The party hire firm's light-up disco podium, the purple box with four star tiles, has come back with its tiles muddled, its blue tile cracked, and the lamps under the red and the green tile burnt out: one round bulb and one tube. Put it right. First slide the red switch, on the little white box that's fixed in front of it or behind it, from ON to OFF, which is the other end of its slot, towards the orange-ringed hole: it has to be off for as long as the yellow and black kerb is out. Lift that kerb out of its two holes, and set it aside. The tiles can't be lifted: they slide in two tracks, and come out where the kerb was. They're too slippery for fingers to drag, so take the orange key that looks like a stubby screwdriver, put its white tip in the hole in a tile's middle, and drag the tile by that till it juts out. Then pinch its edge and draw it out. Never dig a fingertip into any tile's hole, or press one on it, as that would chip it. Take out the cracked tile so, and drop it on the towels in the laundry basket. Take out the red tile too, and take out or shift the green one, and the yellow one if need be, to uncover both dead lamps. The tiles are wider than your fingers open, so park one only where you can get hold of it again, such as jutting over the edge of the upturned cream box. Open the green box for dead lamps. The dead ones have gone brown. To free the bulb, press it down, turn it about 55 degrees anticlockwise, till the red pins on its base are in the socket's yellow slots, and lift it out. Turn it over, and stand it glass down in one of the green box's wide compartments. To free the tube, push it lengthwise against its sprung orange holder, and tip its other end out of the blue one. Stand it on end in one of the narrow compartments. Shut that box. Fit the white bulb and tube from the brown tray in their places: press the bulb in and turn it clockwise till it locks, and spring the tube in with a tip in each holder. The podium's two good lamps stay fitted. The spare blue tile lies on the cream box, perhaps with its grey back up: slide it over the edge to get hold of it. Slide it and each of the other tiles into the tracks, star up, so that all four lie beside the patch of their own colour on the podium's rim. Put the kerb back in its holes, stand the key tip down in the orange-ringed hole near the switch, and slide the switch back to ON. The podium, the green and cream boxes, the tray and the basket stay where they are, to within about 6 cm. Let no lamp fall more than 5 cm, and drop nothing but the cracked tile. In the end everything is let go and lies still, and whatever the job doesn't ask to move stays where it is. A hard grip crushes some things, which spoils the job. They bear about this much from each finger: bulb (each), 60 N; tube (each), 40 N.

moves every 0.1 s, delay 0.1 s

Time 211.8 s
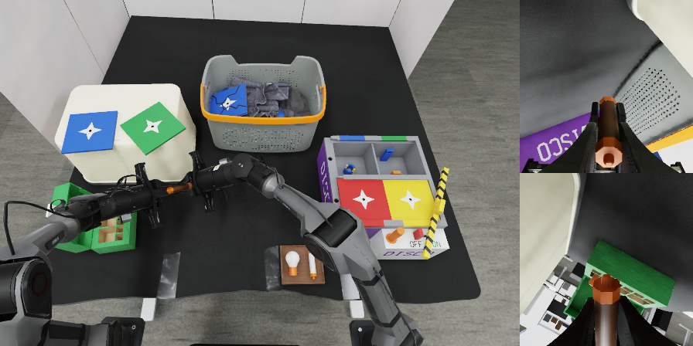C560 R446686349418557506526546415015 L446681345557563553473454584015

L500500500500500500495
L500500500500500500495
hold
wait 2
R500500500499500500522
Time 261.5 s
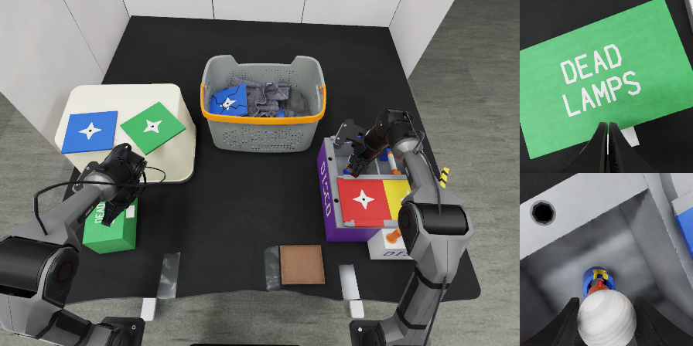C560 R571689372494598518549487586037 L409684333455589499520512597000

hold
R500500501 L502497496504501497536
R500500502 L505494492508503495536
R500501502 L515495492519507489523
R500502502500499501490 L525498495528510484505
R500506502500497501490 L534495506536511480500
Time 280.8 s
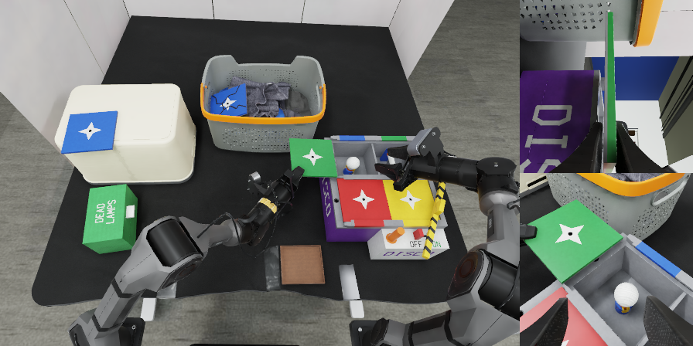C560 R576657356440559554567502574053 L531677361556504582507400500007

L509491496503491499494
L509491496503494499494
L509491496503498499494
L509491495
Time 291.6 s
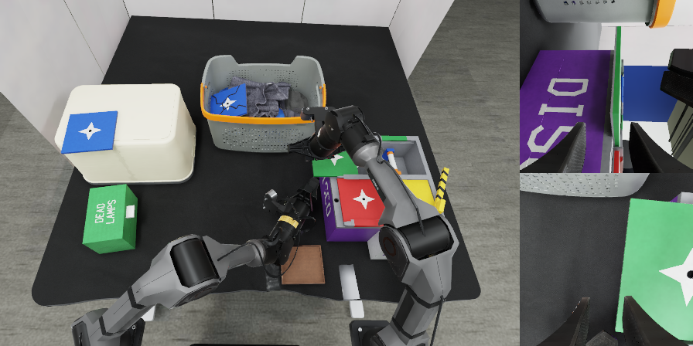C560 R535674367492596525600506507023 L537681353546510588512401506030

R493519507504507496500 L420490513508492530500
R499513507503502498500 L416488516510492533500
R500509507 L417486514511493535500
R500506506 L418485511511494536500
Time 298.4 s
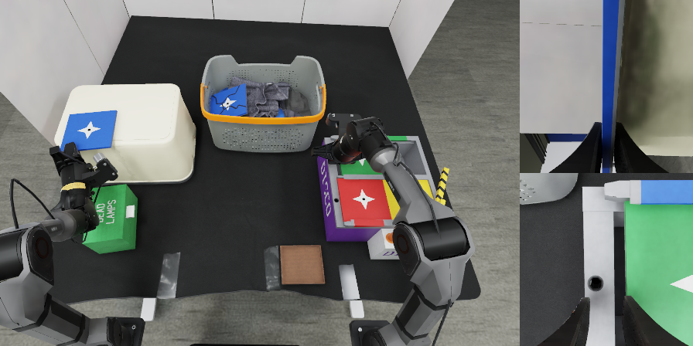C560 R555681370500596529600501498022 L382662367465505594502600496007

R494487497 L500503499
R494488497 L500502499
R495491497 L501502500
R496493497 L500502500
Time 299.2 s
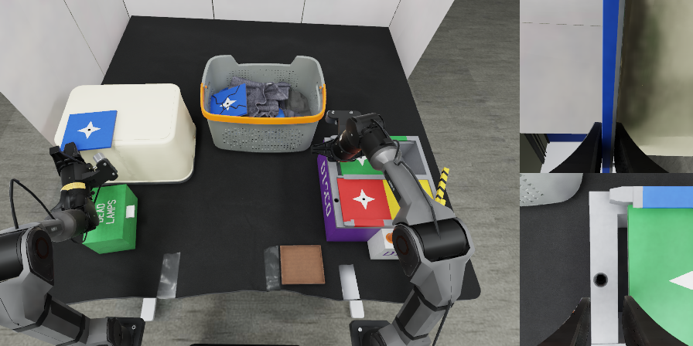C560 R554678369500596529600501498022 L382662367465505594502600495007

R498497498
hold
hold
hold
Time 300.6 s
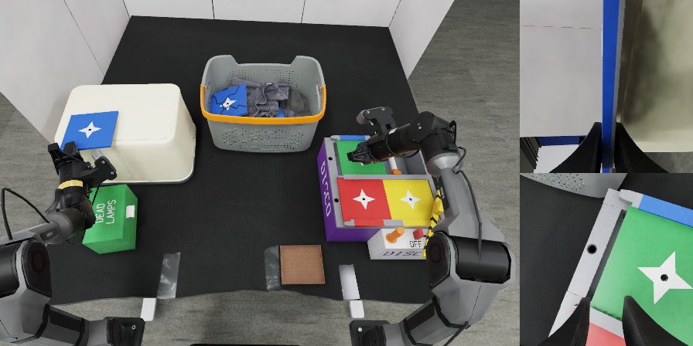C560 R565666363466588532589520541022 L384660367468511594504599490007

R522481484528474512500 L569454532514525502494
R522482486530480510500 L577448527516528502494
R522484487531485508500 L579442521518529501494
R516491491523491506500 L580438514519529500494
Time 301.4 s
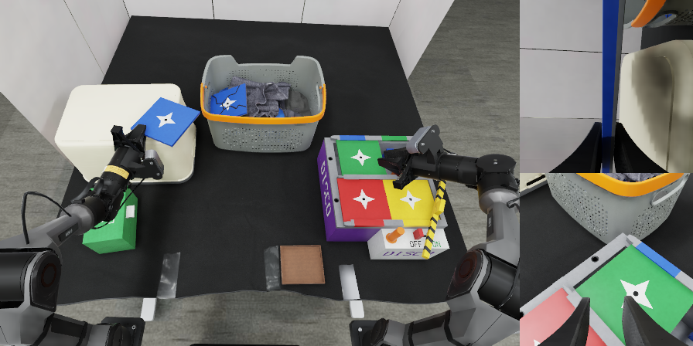C560 R576656357440560553568502574022 L433652374526506596501600493007

R501503498 L586453492513531497494
R500503498 L586459491511531497494
R500503498 L586464491510531497494
R500503498 L585475495507531497494
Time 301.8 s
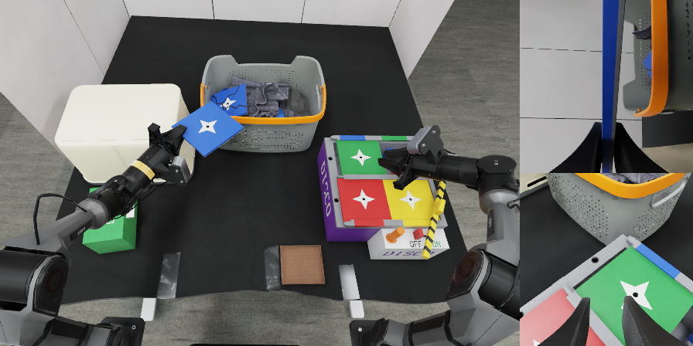C560 R576656356440559554567502574022 L460649370556506583498600495007

R500502499 L584482498506531497494
L582488503505529498494
L581492507505528498494
L578494513507526497494
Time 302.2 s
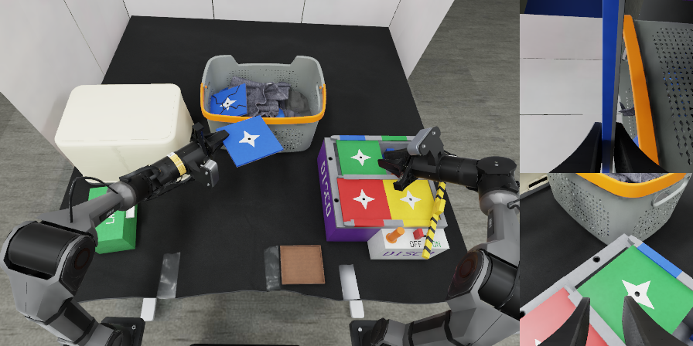C560 R576657356439559553567502574022 L486654369578511562492599492007

L576497518508524496494
L568500520508521495494
L562502520509519495494
L548506513507514494494
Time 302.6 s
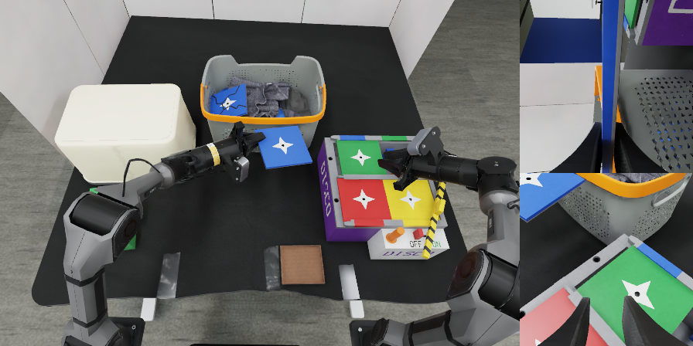C560 R576657356439559553567502574022 L508666376589514544487599495007

L537509505505511493494
L527502499505508492494
L523493497506506491494
L518478496507506490494
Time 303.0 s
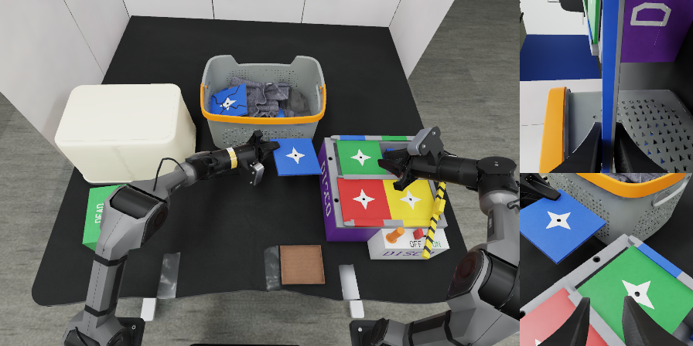C560 R576657356439559553567502574022 L518681378591518537483598494007

L514467497508505489494
L511460498508505489494
L510458498508505489494
L510459498508505489494
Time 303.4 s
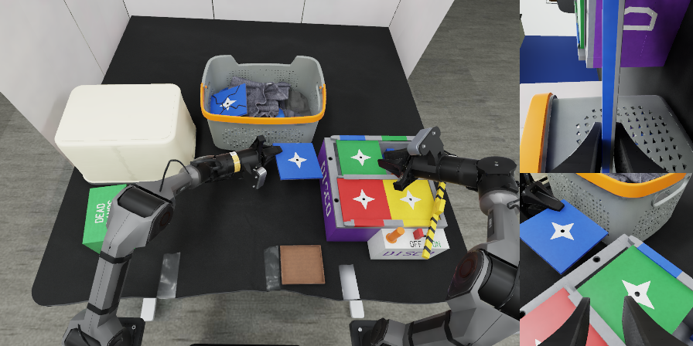C560 R576657356439559553567502574022 L519685378591518537483598494007

L509460497508505490494
L509461497507505490494
L508465496506504491494
L506474496505503493494
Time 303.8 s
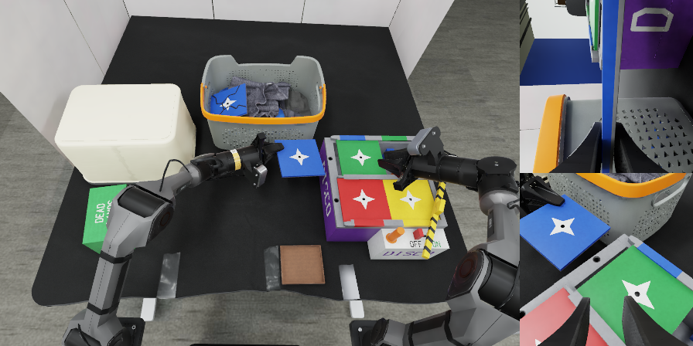C560 R576657356439559553567502574022 L521680379593513535487599497007

L504483497503502496494
L502492498
L500498499
hold
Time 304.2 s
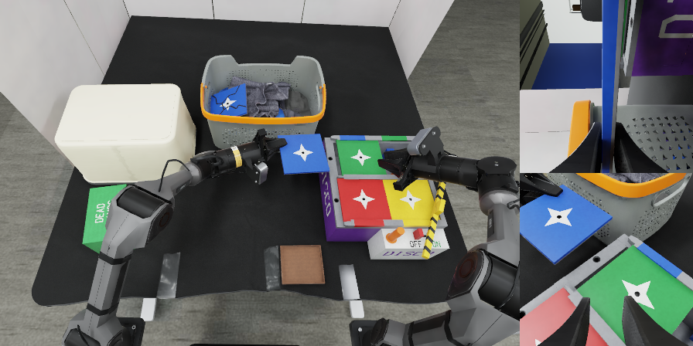C560 R576657356439559553567502574022 L522675378594507534493600500007

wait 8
L504502501
L508502502
L513502502500499500494
L516505504
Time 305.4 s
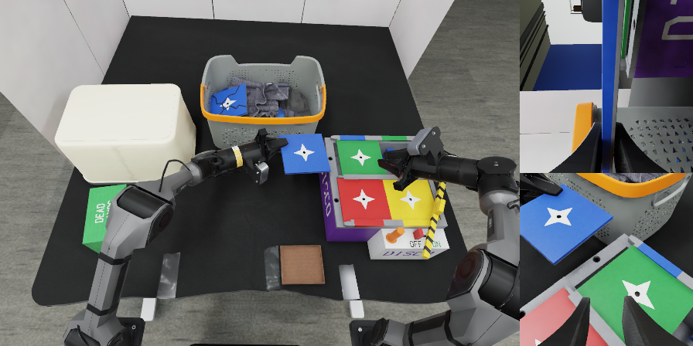C560 R576657356439559553567502574022 L523674377594506533493600501007

L516509504
L514511505
L509510505
L505508505
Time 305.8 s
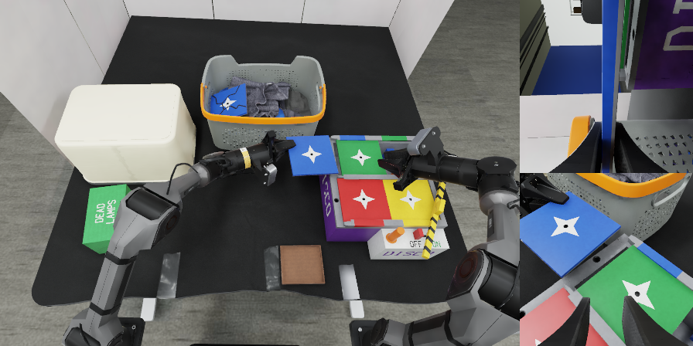C560 R576657356439559553567502574022 L529675377594507533493600501007

L502506505
L501504505
L500503505
L500503504
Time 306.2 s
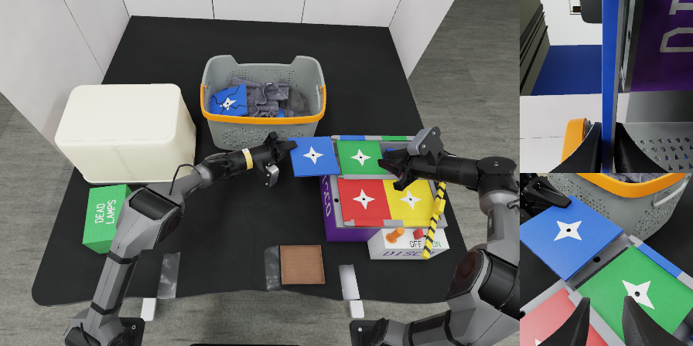C560 R576657356439559553567502574022 L529676377594507533492600501007

L500503504
L500503504
L500503503
L500502502
hold
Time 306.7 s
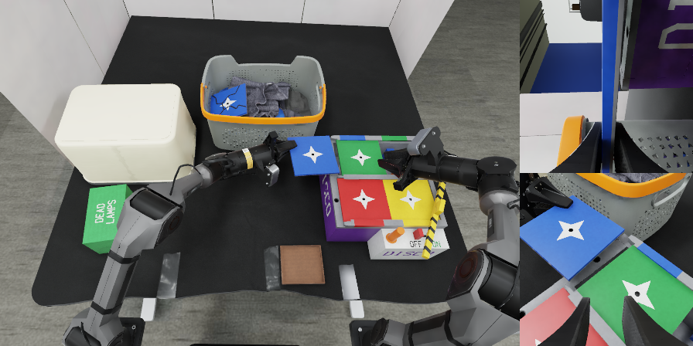C560 R576657356439559553567502574022 L529677378594507534492600501007

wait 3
L500504500
L500509501
L499515501500499499494
L499518501
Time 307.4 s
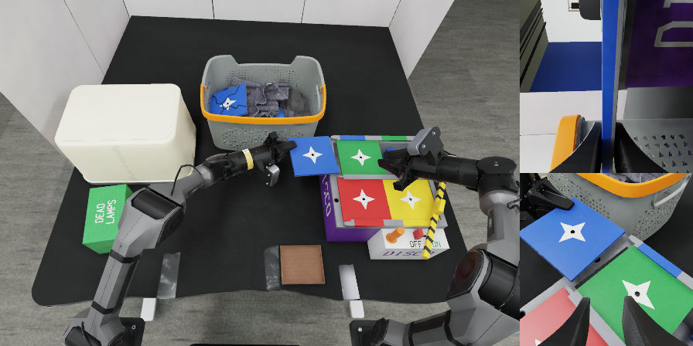C560 R576657356439559553567502574022 L529679379593507535492600500007

L499512500
L500506498
L501505496
L501505495
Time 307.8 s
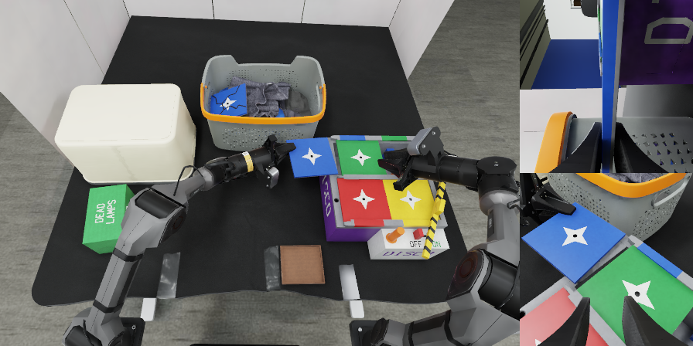C560 R576657356439559553567502574022 L529682379593506536493600501007

L502505490
L502506486
L502505487
L502505490
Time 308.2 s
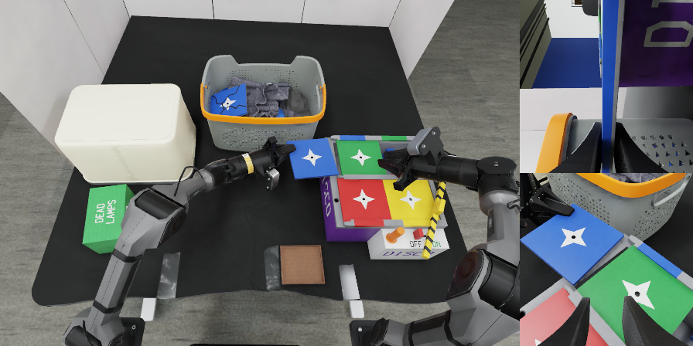C560 R576657356439559553567502574022 L529682378593505537494600501007

L504505497499505501494
L505504502500508501494
L508504506499511501494
L509504507499512501494
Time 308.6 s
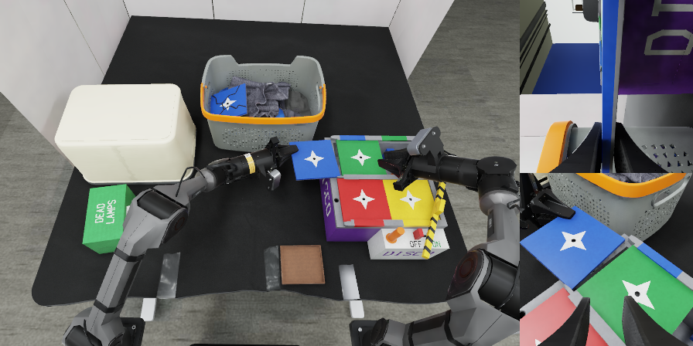C560 R576657356439559553567502574022 L532682378594505533494600501007

L506505504499509502494
L502505500499506502494
L499505498499503501494
L499505498
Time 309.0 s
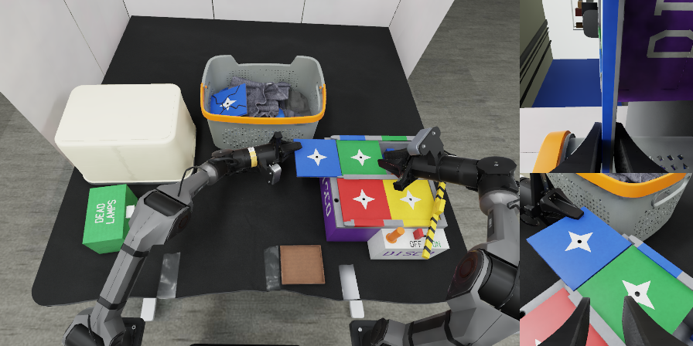C560 R576657356439559553567502574022 L534682380597505525494600501007

L501506497
L504506497
L507506499
L509505501499501500494
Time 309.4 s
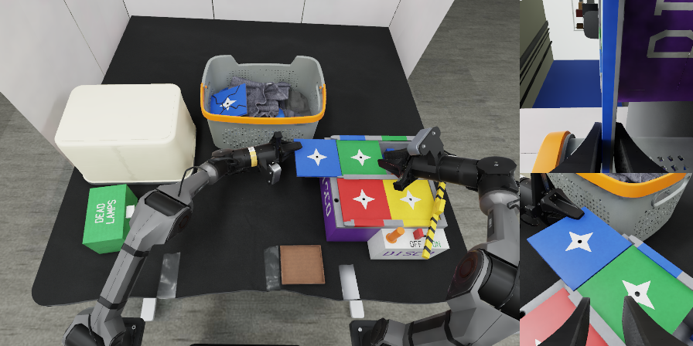C560 R576657356439559553567502574022 L534682380597505525495600501007

L511505501499501499494
L513504501
L509504500
L505503500
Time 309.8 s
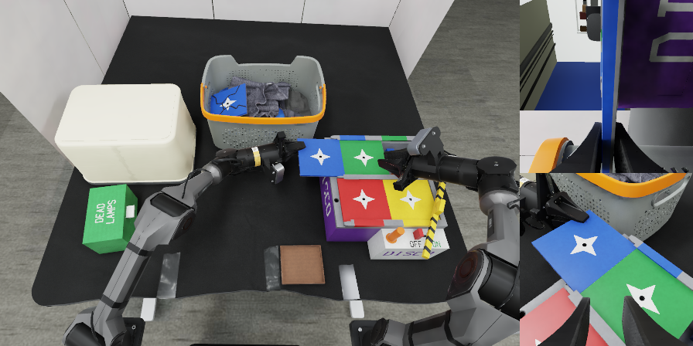C560 R576657356439559553567502574022 L537682380597503523497600501007

L503503500
L502503500
L501503500
L501503500
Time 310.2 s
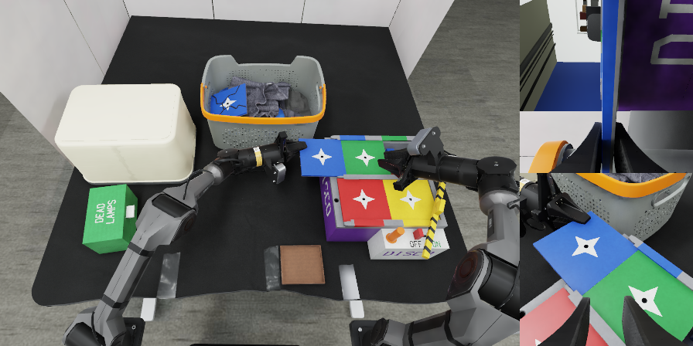C560 R576657356439559553567502574022 L538682380597503523497600501007

L501503500
L501503500
L501503500
L500503500
L500503500
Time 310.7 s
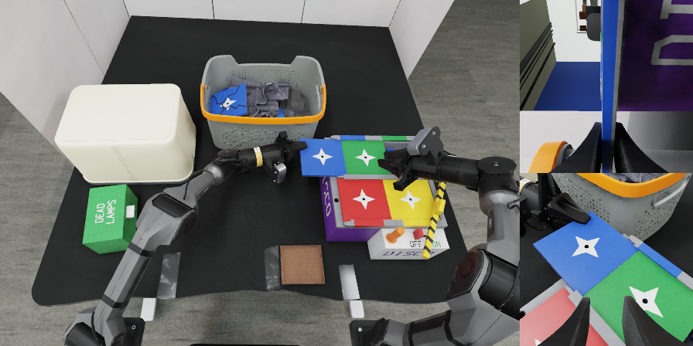C560 R576657356439559553567502574022 L538682380597503524497600501007

L500503500
L500502500
L500502500
L500502500
L500502500
L500502500
hold
L503502500500500499494
L507501500
L516500500500500498494
L522500500
L520500500
L515500500500501498494
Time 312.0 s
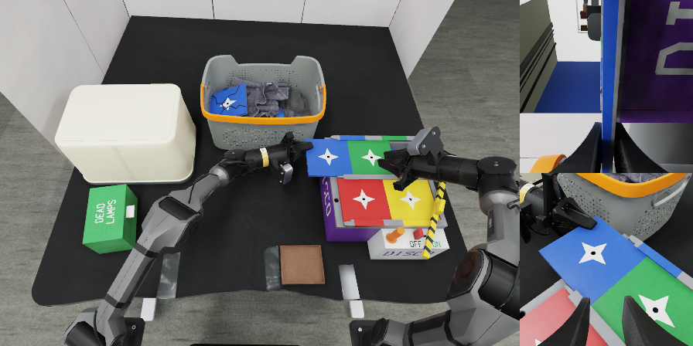C560 R576657356439559553567502574022 L543682380597502524497600501007

L507500500
L502500500
L500500499500500499514
L500500499500500499514
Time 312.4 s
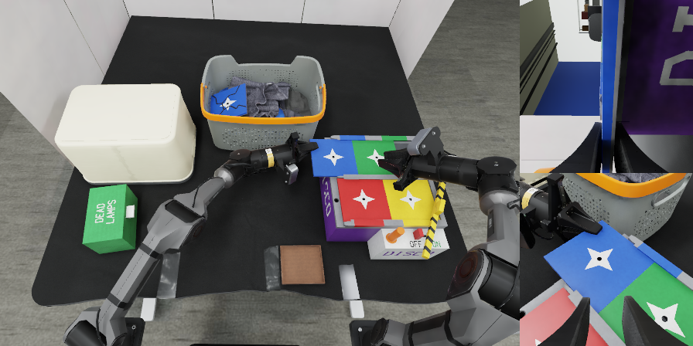C560 R576657356439559553567502574022 L546683380597502524498600501008

L500500499500501499510
L499496500
L498496501
L498496500
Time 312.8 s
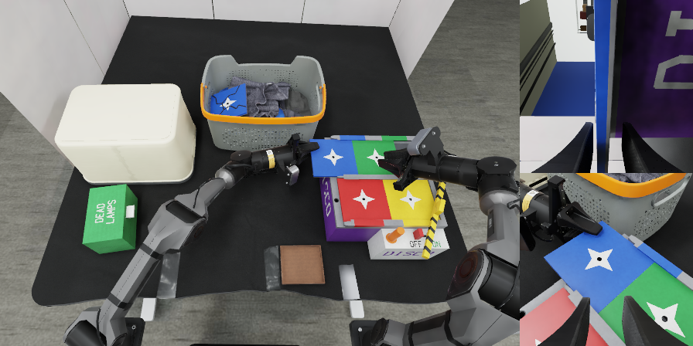C560 R576657356439559553567502574022 L547684380597503524497600501020

L499496500
L499497500
R498497503499500499500 L494498499500500500500
R496495506497500498500 L489499499
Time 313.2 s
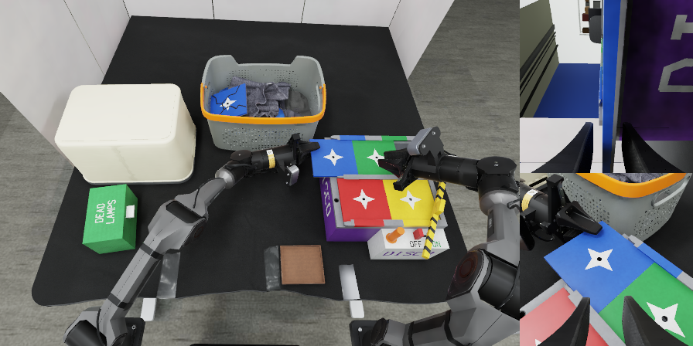C560 R576657356439559553567502574022 L547683379597502523498600501020

R485498511488502496500 L476500496499499504500
R473502514480504494500 L466497494499499507500
R464510515473509491500 L462480498500496506500
R461517515470514489500 L463465502501494503500
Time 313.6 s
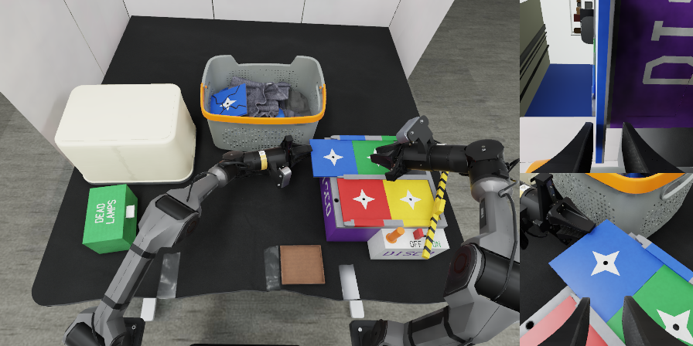C560 R569657359442568544568512572022 L540683377597507523493600498020

R461521516472521487500 L467446510500489499500
R462522517475525485500 L469432517498484495500
R461520518481528484500 L466427521494479492500
R461518518487530484500 L461428522490476490500
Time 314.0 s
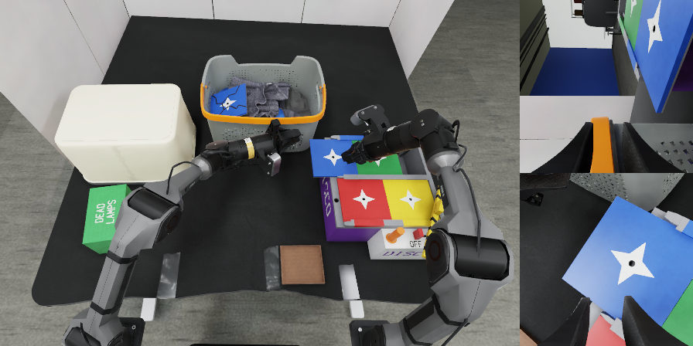C560 R555665363459587526583524551022 L530665381594505534495600497020

R458516517493532484500 L453433518487474489500
R456514516498533484500 L448438514485474488500
R458515512503531486500 L441444506483473486500
R462517509506528488500 L437447500481473485500
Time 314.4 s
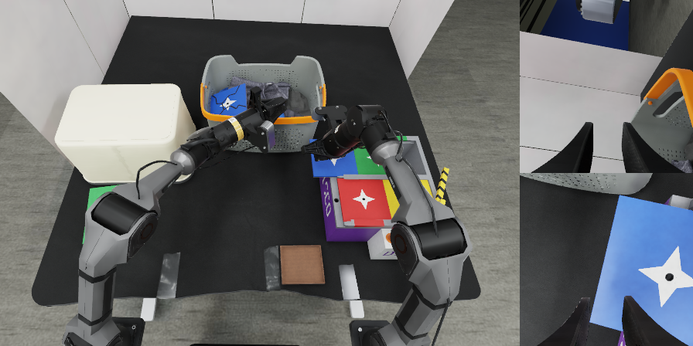C560 R540673366485596523598512518022 L517641387582500558510598486020

R477516508506519492500 L432456489478474483500
R488514508506510496500 L429462482476474481500
R497506508505504498500 L429476471474475480500
R501501508505502499500 L430486463473476479500
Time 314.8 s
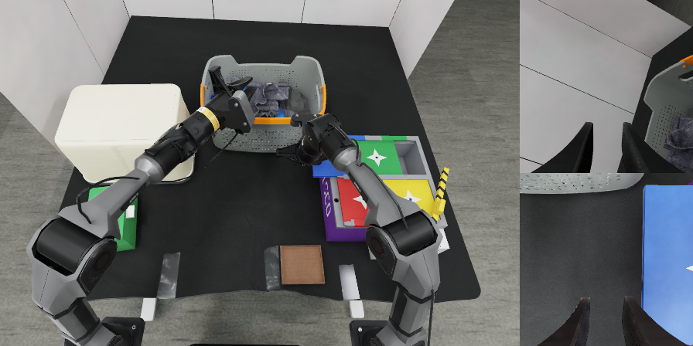C560 R532680367499597525600502499022 L495623384561503579534589470020

R501498507504501500500 L434500454472478479500
R501497506504500500500 L437510448471479479500
R501496506504500500500 L445520442471482480500
R500496506504500500500 L451527438471483480500
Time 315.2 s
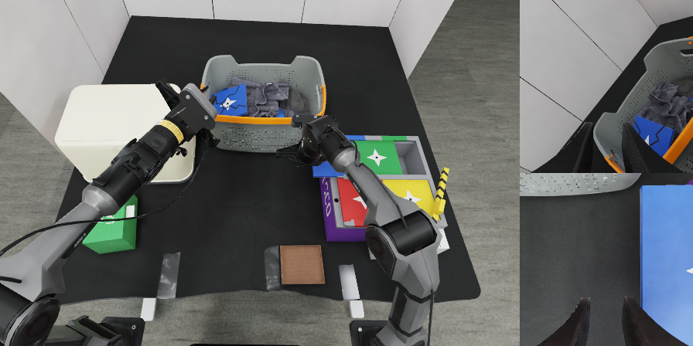C560 R532681367499596526600501498022 L473620370542517589561567458020

R500496505503500500500 L459534435472486480500
R501496503 L464539434472487481500
R500497502 L471543432473489482500
R500497501 L476546431473490483500
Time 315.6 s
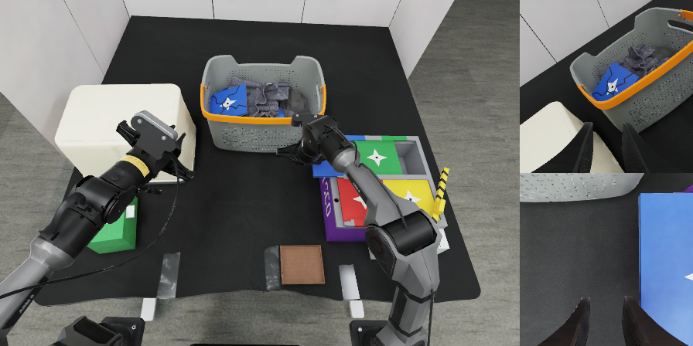C560 R533681368500596528600501498022 L459628349533537587580538454020

R500497501 L482548433474492484500
R500497501 L486549434475493485500
R500498501 L492543448479495489500
R500498500 L495536461483496492500
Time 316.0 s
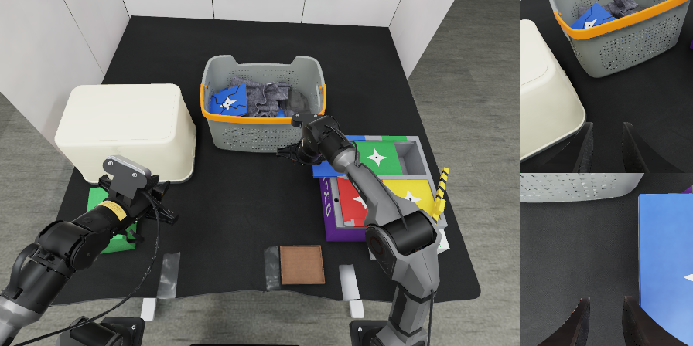C560 R533681368500596528600501498022 L452641327533554578589510455020

R499498500 L497522479490498496500
R500498500 L498512489494499499500
L498507495
L498505496
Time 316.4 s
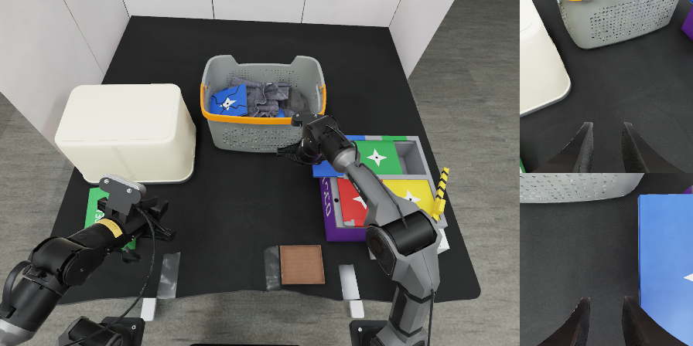C560 R533681368500596529600501498022 L451647320534560572590501457020

L498504497
L498504497
L498504498
L499503499
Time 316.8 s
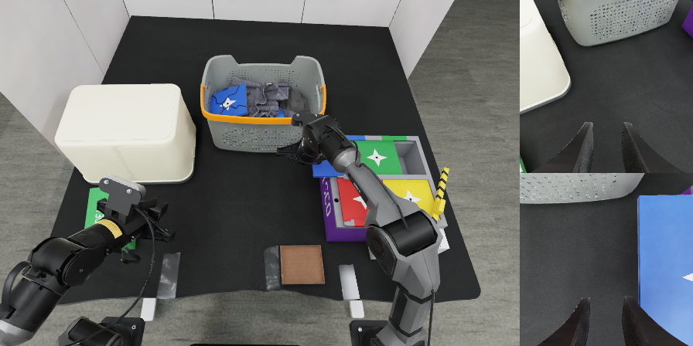C560 R533680368500596529600501498022 L451648320533561572590500457020

L500502499
hold
hold
R501505501
R502509502
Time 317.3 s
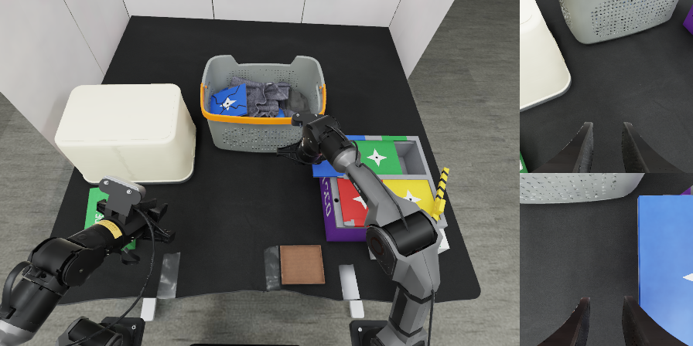C560 R533680369499596529600501498022 L450648320533562571591500458020

R501511502
R501512500
R502510499
R503509499
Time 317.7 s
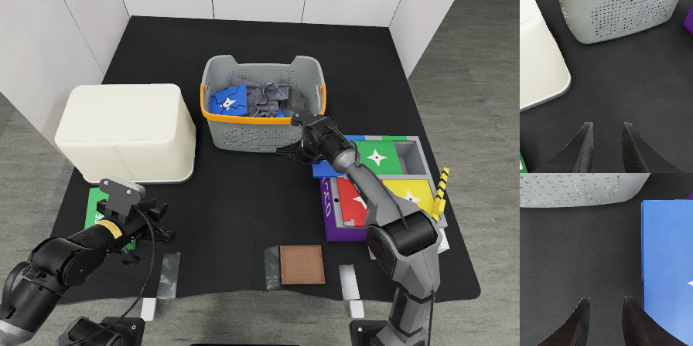C560 R532681369499595531600502498022 L450648320533562571591500458020

R511508499
R518508499
R524507499
R526504500
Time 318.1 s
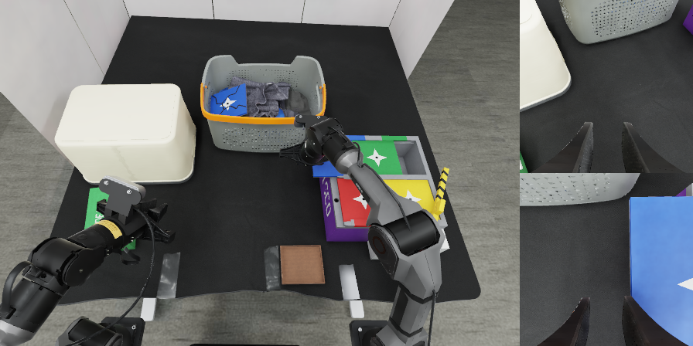C560 R536683369499595530600501498022 L450648320533562571591500458020

R525503499
R522503498
R518502498
R517502498
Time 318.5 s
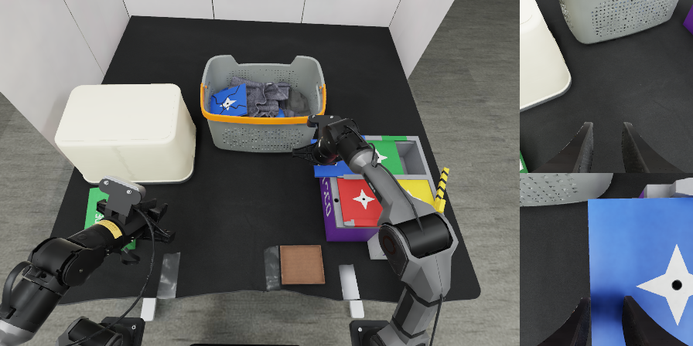C560 R543682370500595530600501498022 L450648320533562571591501458020

R518504498
R517505498
R515504498
R514504498
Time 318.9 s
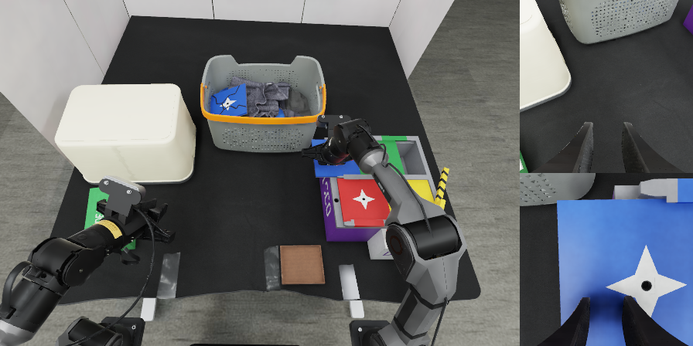C560 R550682370500595530600501498022 L450648320533562571591501458020

R509504498
R504504498
R501504497
R499504497
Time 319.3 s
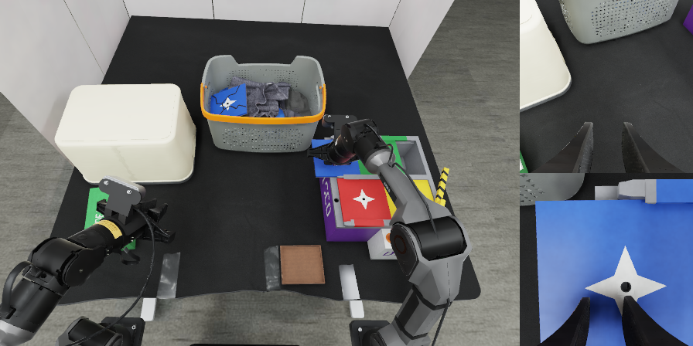C560 R553682370500595530600501498022 L450648320533562571591501458020

R498501497
R496499497499500500500
R493491497
R490483497
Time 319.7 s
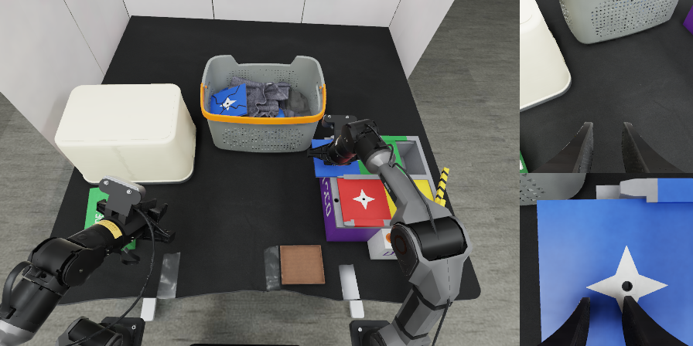C560 R553682370499595530600501498022 L450648320533562571591500458020

R490482497
R491484497
R495491498
R498496498
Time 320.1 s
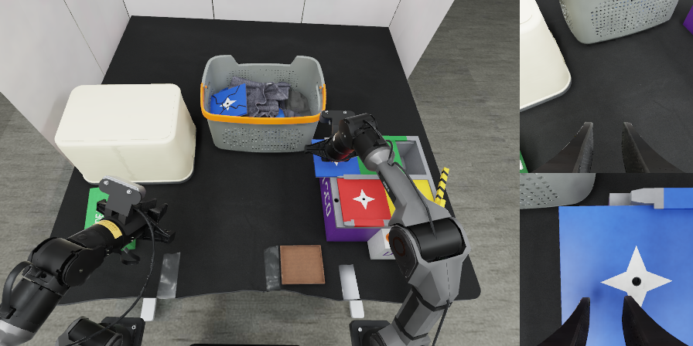C560 R550678369499595530600502498022 L450648320533562571591500458020

R499498498
R499498498
R499498498
R499499498
hold
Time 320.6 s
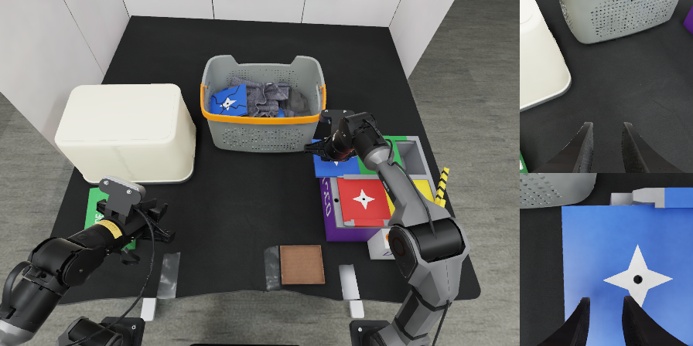C560 R550677369499596529600502498022 L450648320533562571591500458020

hold
hold
hold
hold
